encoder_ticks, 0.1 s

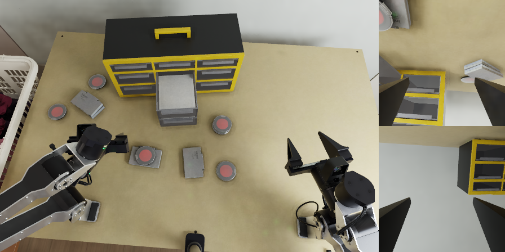R joints 21 2 6 -15 3 1, 221 -280 144, 94 27 -20, -28 96 -2, 88. L joints -37 41 27 -40 -26 -37, 205 280 99, 69 0 -72, -7 100 -7, 88. Camera -45 22 794, 40 3 -92, 7 -100 0
2284,2075,2120,1881,2084,2057,88,1623,2510,2354,1593,1750,1627,88

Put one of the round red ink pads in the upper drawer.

2292,2071,2112,1883,2093,2059,88,1609,2607,2421,1539,1779,1591,88
